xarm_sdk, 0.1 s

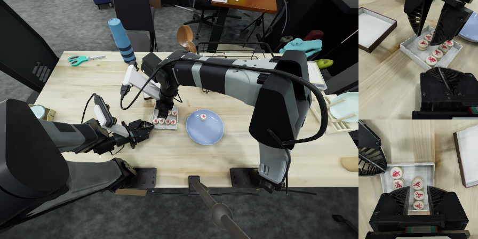R 280 136 42, 1 25 -97, 100 -6 0, 36. L 206 180 31, 52 -77 -37, -79 -60 13, 0. Camera 21 65 525, 40 -1 -92, 0 -100 2
right.set_servo_cartesian([279.9, 135.5, 42.3, 179.9, -14.3, 86.9])
right.set_gripper_position(333)
left.set_servo_cartesian([206.3, 180.4, 31.0, 159.9, -66.9, -34.3])
left.set_gripper_position(0)

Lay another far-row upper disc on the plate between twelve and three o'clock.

right.set_servo_cartesian([278.5, 137.1, 31.4, 180.3, -13.9, 87.1])
right.set_gripper_position(336)
left.set_servo_cartesian([203.6, 181.2, 26.3, 161.9, -65.5, -36.1])
